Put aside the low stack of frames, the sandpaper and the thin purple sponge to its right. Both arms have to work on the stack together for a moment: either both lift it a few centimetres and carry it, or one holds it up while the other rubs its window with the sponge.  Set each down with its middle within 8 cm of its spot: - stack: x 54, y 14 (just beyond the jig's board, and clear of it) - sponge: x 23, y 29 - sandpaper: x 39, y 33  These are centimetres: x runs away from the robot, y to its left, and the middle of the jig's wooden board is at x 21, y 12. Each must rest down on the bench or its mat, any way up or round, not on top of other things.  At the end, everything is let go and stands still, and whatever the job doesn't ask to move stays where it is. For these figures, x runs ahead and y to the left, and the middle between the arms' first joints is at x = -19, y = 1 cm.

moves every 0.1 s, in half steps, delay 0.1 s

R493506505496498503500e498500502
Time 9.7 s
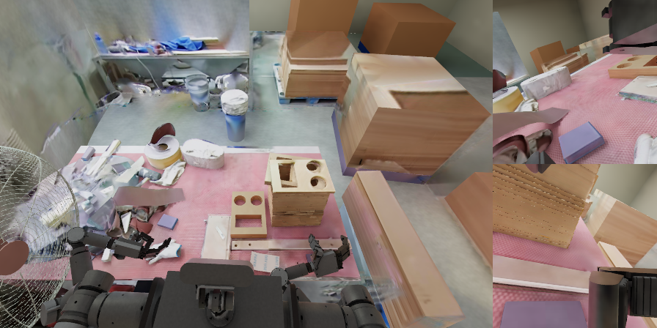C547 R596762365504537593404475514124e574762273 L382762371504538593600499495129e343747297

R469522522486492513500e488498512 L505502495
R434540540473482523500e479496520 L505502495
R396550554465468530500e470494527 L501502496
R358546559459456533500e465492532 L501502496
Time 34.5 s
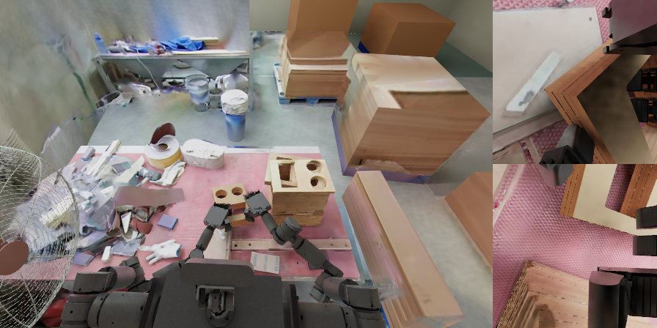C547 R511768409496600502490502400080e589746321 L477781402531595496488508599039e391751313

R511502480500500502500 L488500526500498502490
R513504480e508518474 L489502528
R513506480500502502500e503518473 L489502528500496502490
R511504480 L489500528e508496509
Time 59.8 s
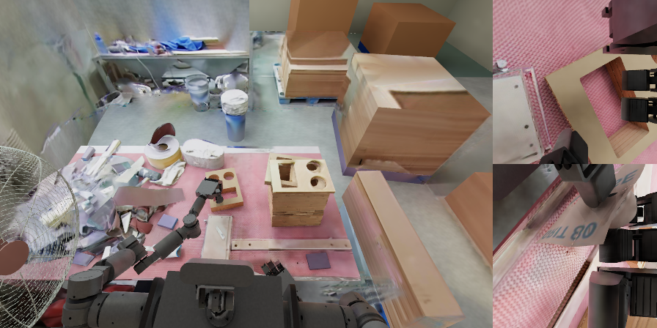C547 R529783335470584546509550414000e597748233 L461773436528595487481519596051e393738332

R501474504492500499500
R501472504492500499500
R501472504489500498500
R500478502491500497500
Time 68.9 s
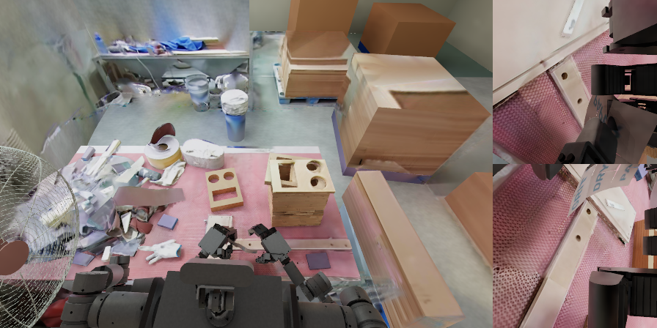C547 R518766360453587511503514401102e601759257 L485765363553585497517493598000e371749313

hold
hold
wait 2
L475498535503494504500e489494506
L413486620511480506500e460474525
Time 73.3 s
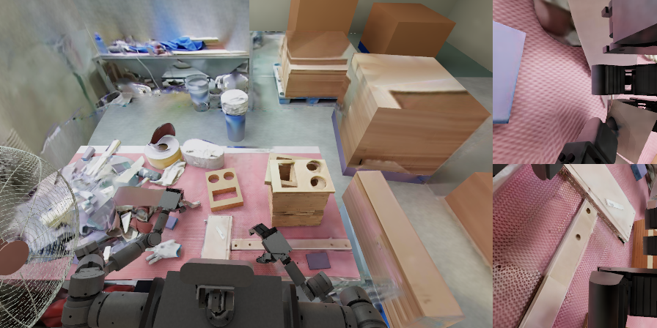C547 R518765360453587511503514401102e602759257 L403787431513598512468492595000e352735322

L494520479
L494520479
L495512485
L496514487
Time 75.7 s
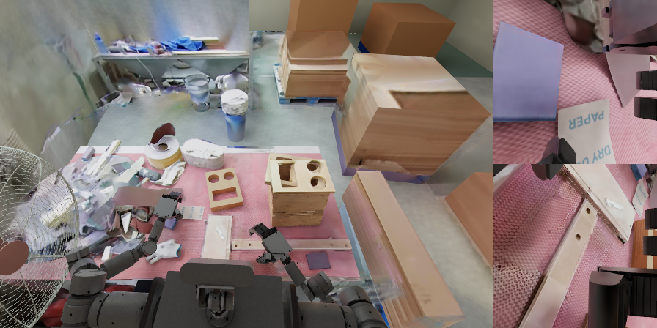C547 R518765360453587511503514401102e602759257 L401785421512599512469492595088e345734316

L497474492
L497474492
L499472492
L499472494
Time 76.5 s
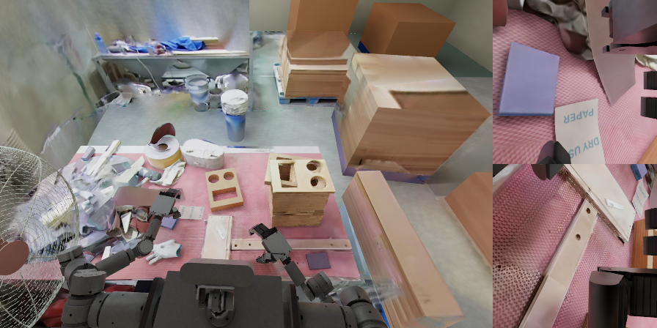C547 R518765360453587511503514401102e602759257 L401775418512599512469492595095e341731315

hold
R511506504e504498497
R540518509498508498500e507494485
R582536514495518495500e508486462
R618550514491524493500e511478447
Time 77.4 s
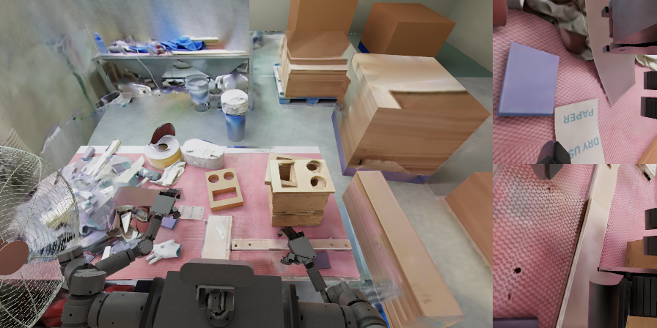C547 R556779361462591513479505402102e606751242 L401775418512599512469492595095e341731315

R661532456492520477500e512450437
R640520450490514479500e509452446
R616512452491510481500e506458454
R589506462493508483500e504468467
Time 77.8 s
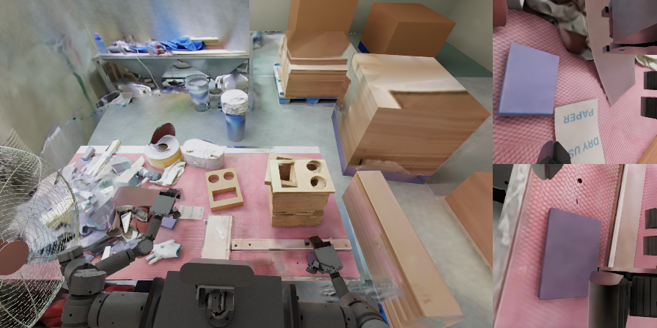C547 R588785352477597511467502406102e609741230 L401775418512599512469492595095e341731315

R549502477494504491500e503480481
R519502491e501492494
R504500497
hold
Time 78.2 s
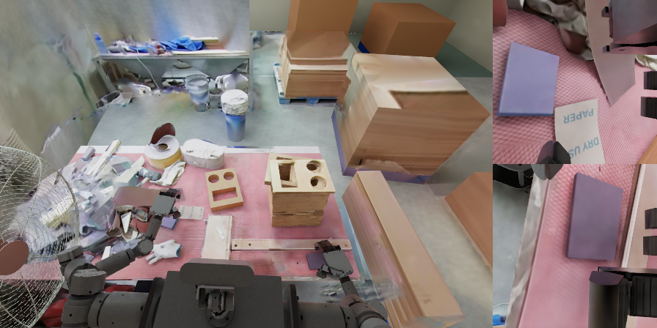C547 R597786348483598508465502406102e609738226 L401775418512599512469492595095e341731315

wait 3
R502512502500500500495
R504524501500500500495
R506528501
R507528503
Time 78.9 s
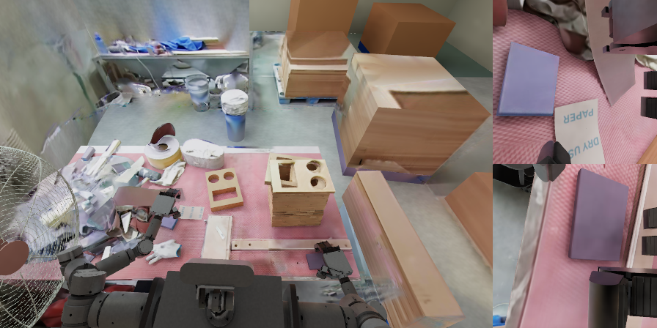C547 R597789348483598508465502406098e607739227 L401775418512599512469492595095e341731315

R505526503
R502520502
R502514502
R500514500
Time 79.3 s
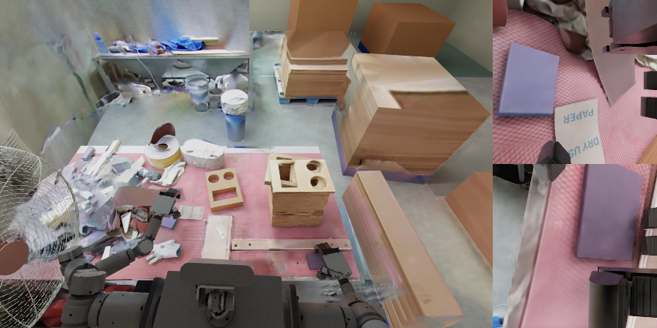C547 R598794348483598508465502406098e602742228 L401775418512599512469492595095e341731315

R500512500
R500510500
R500506488
R500502476
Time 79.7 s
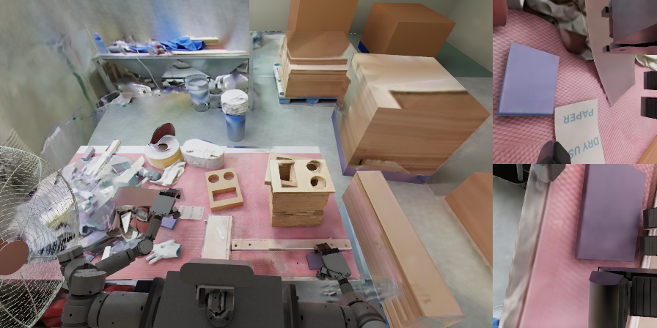C547 R598795348483598509465502406097e600743229 L401775418512599512469492595095e341731315

R499502472
R499500472
R497500470
R497500470
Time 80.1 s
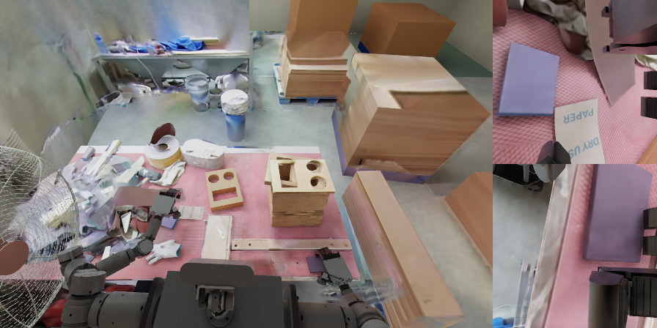C547 R598796342483598508465502406098e596741226 L401775418512599512469492595095e341731315

R499502472
R501502480
R499488494
R500476502
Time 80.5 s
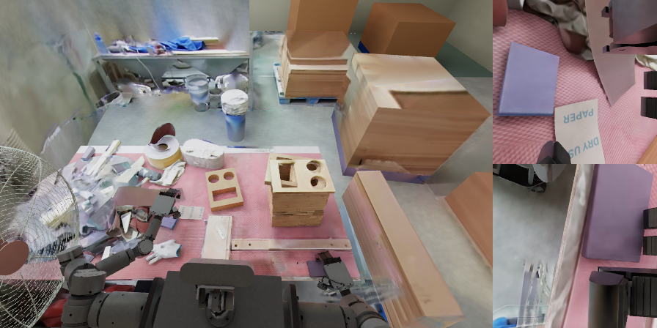C547 R598795338483598508465502406098e593739223 L401775418512599512469492595095e341731315

R501472504
R500484500
R501490508500486500500
R501488516500472500500
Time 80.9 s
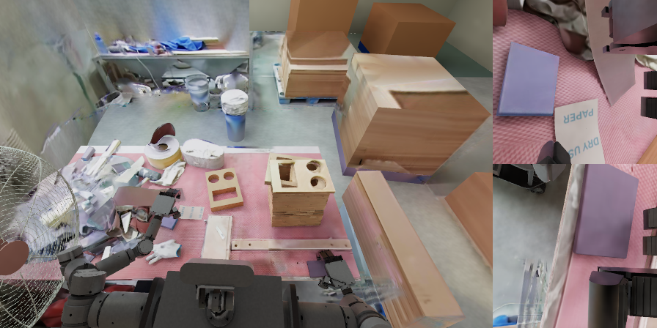C547 R598791338482598507468501405098e599737223 L401775418512599512469492595095e341731315

R503486520502466500500
R503486518502466500500
R501484520500466498500
R501484520500466498500
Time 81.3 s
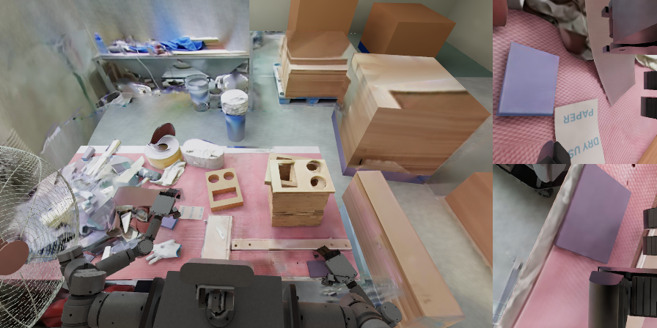C547 R598789342481598504490502401098e613738229 L401775418512599512469492595095e341731315

R501486520500466500500
R503486520500466500500
R502490512502480500500
R501496504
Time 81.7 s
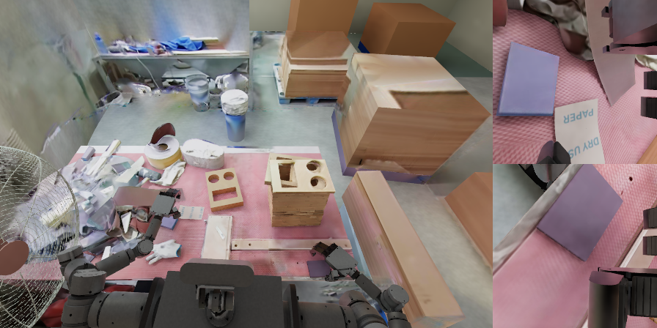C547 R599785346481598500514502401098e627737240 L401775418512599512469492595095e341731315

hold
hold
hold
R500512500
R500524498500502500500
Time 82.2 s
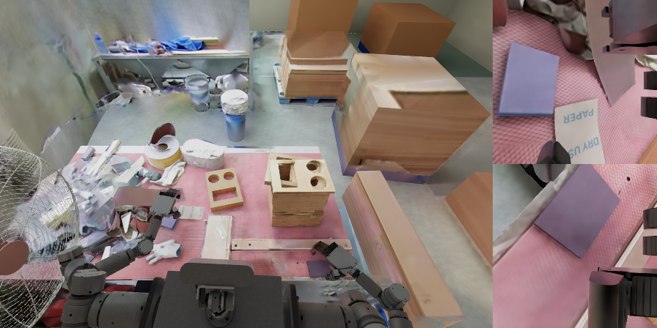C547 R599786346481598500514502401098e627737241 L401775418512599512469492595095e341731315

R497528496
R497528496500502500500
R500526498
R500526498500504500500
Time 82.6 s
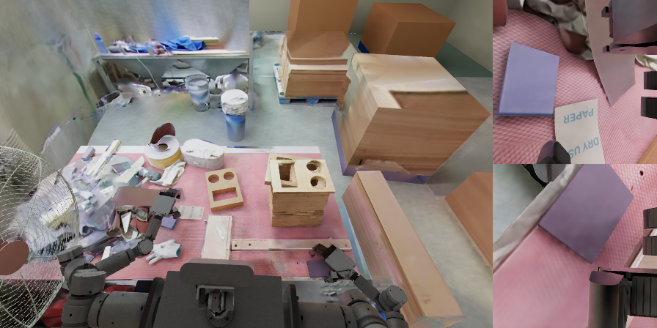C547 R598792345481598500513502401098e625740242 L401775418512599512469492595095e341731315

R498518498
R498514498
R500510500
R500508500
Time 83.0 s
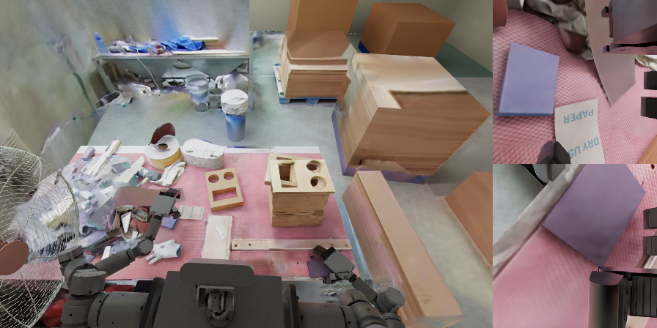C547 R598795345481598500511502401098e623741242 L401775418512599512469492595095e341731315

R500508500500500500492
R500506500500500500492
R500506500498500500491
R500508500500500500489
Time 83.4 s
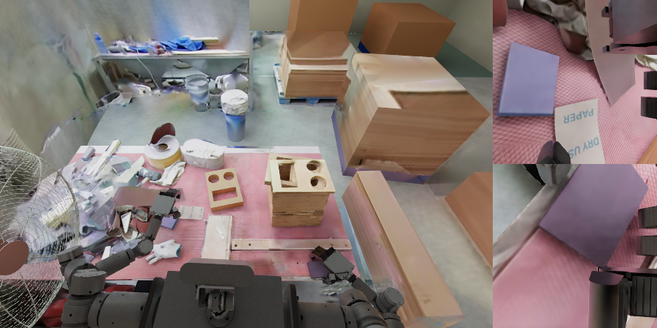C547 R598797345480598500511502401083e622742243 L401775418512599512469492595095e341731315

R500506500500498500488
R500502500500500500492
R502502502500500498490
R502502500500500500495
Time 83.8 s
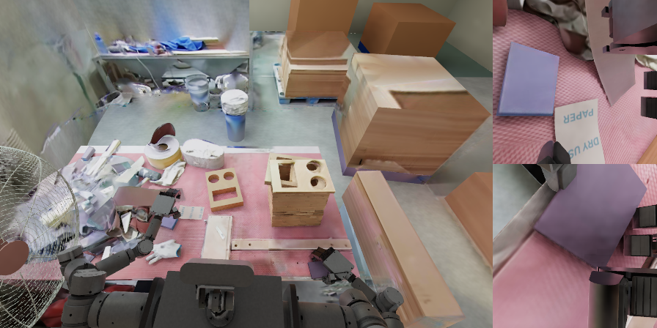C547 R598797345480598500511502401067e622742243 L401775418512599512469492595095e341731315

R500500500
R500500500500500500507
R500500500500500498507
R500500500500500498507
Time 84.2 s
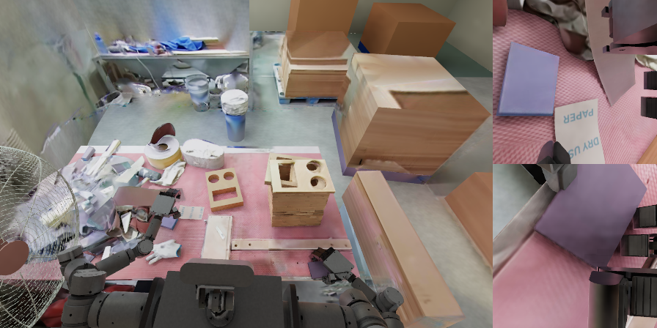C547 R598797345480598500511502401065e623742243 L401775418512599512469492595095e341731315

R502490500500500500507
R502478500500500500507
R500472500500500500507
R500472500500500500507
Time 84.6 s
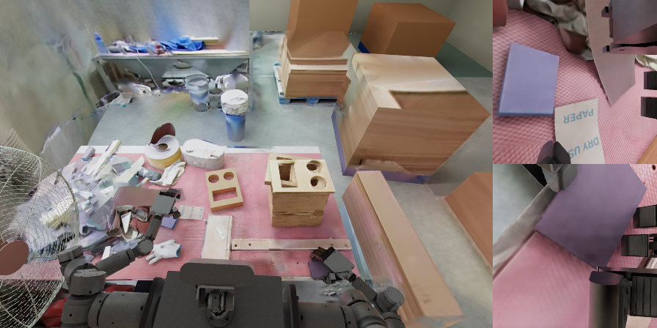C547 R598794345481598499512502401065e624741242 L401775418512599512469492595095e341731315

R500472500500500500507
R500472500500500500507
R500472500500500500507
R500474500500500500507
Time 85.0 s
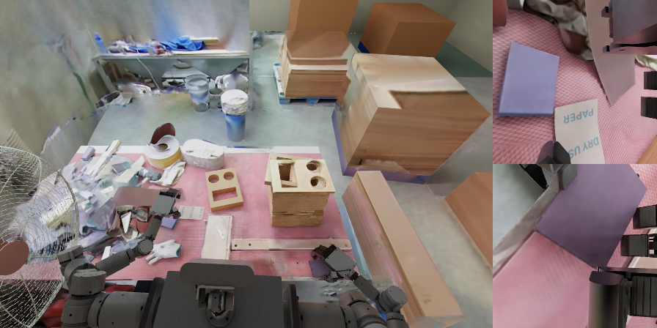C547 R598789345480598499512502401065e625738240 L401775418512599512469492595095e341731315

R500484500500500500507
R500496500500500500507
R500500500500500500507
R500500500500500500507
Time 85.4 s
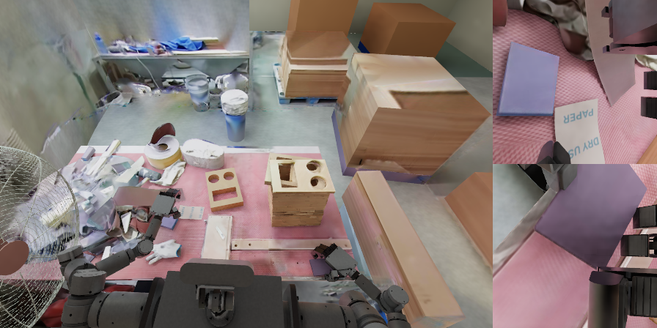C547 R598786345480598499511502401065e626737240 L401775418512599512469492595095e341731315

R496502503500500500507e500500502
R485504509502498500507e501504506
R468508516502498500507e502506510
R453510520502498500507e502510514
R439512525502498500507e503512520
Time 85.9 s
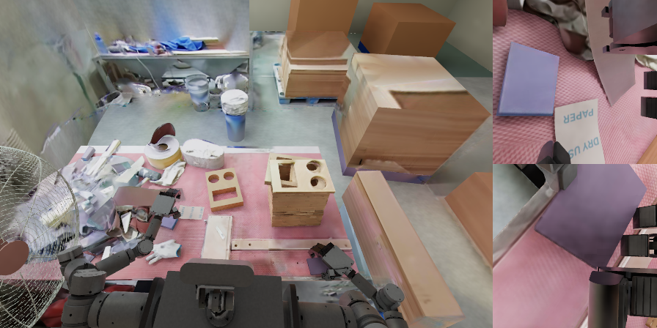C547 R593787347481598500512502401065e627738241 L401775418512599512469492595095e341731315

R426510529502496500507e504516524
R414504531504496499507e503518530
R408496532508496499507e501520530
R401488529508496501507e499520533
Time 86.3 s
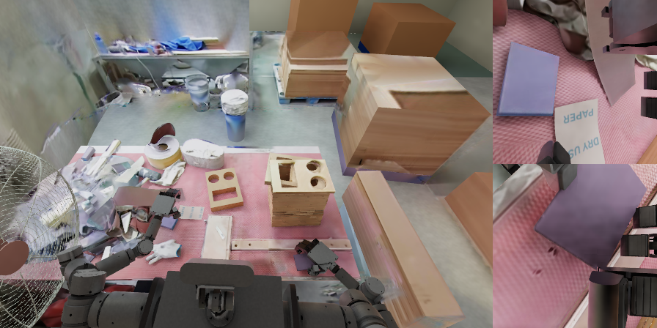C547 R577789353481598502515505401065e627741246 L401775418512599512469492595095e341731315

R399478523509498503507e500520535
R400468519511498502507e498520535
R403460515511500504507e496520535
R409454512511500506507e496518535
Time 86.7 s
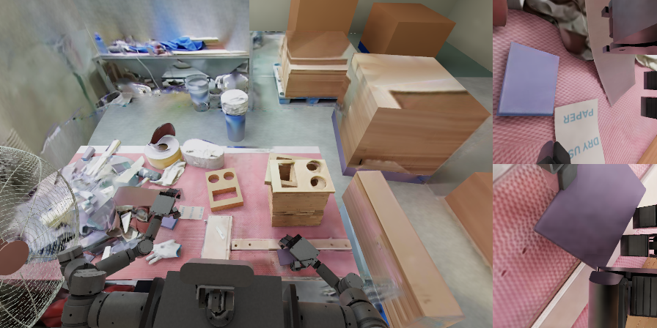C547 R555784358480598509517512402065e627746254 L401775418512599512469492595095e341731315

R416450504508502509507e494518536
R425448501506502509507e493516532
R434448495504502510507e495514531
R446450495505504507507e497510529
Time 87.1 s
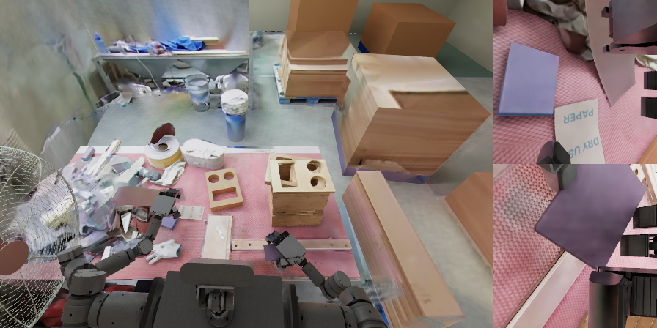C547 R538774358474596514515518403065e625749260 L401775418512599512469492595095e341731315

R463456498509504503507e496508525
R471466495503502504507e495508519
R479476495501502504507e494506513
R487486496501502504507e497504509
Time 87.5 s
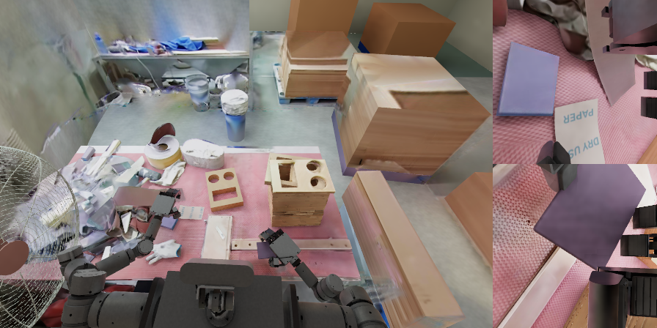C547 R530766357471594517512522403065e624751265 L401775418512599512469492595095e341731315

R496494501502500500507e499502504
R500498502500500500507
R500498500498500502507
R500500500500500500507
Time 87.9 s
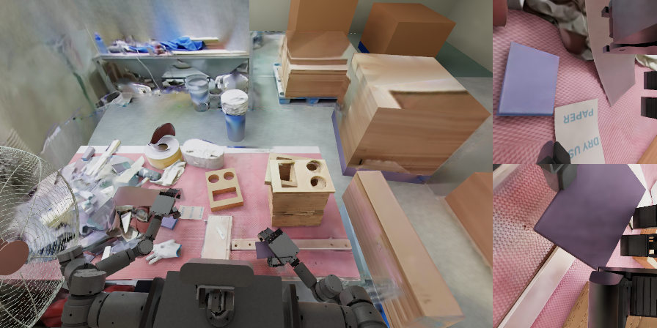C547 R529764357470594518511522403065e624752265 L401775418512599512469492595095e341731315

R500500500500500500507
R500506500498502500507e495502497
R500526498496508499507e484508487
R499550494491516497507e465514472
R496570489487522496507e446520457
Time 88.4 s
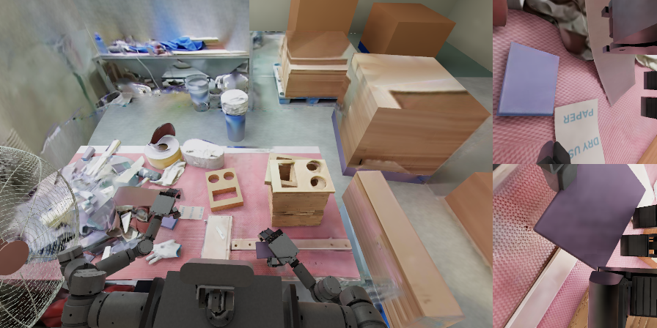C547 R529768357472594517507520402065e621753263 L401775418512599512469492595095e341731315

R495580481483528497507e432520445
R491580471483530497507e420514437
R486572466485532494507e409508432
R483560460485534496507e403500431
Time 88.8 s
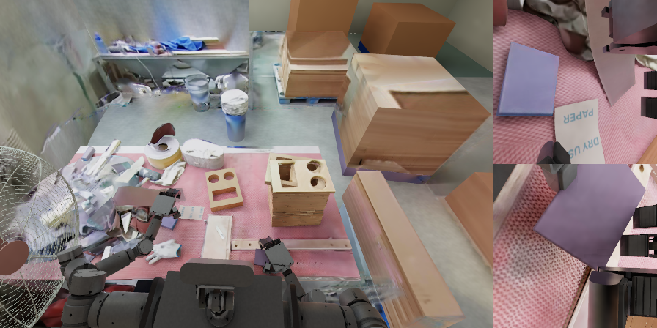C547 R527786351478597510484507401065e604756250 L401775418512599512469492595095e341731315

R480542457489534498507e404492435
R481524459493532497507e405484441
R480506467495530497507e410478448
R483494472498528498507e418476459
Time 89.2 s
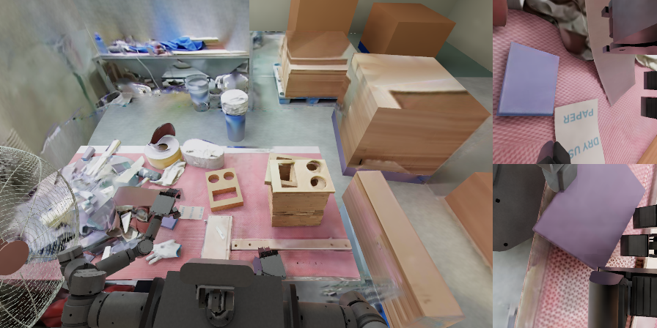C547 R524793343482598509464502407065e587754238 L401775418512599512469492595095e341731315

R486486480500524500507e434476469
R492486487500518498507e450480478
R497490494500510498507e472488489
R500496498500504500507e491496495
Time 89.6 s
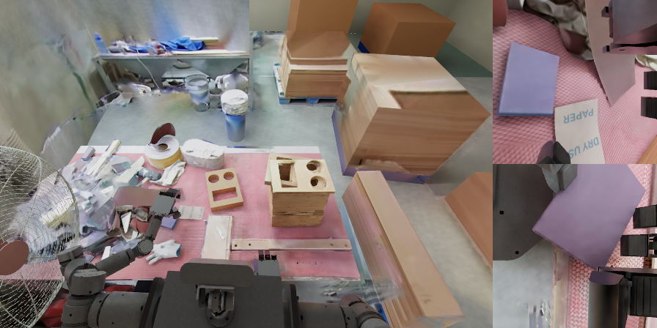C547 R521790340484598511450502413065e575750232 L401775418512599512469492595095e341731315

R500498500500500500507
R500500500500500500507
R500500500500500500507
R500500500500500500507
R500500500500500500507
R500512500500500500507
R500524500500500500507
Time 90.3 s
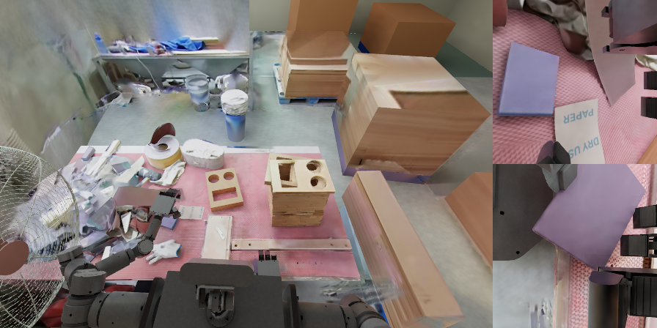C547 R521791339484598511450501414065e573750232 L401775418512599512469492595095e341731315

R500528500500500500507
R500522500500500500507e484490491
R502516502502500500507e479486485
R500514500500500498507
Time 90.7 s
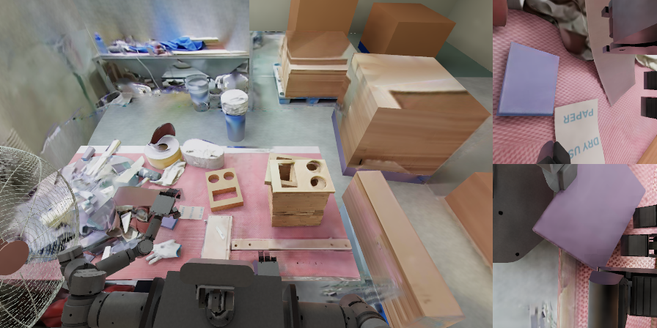C547 R521795339484598511450501414065e573750232 L401775418512599512469492595095e341731315

R500508500500500498527
R500500500500500500527
R500494500500500500528
R500488500500500500522e483486485
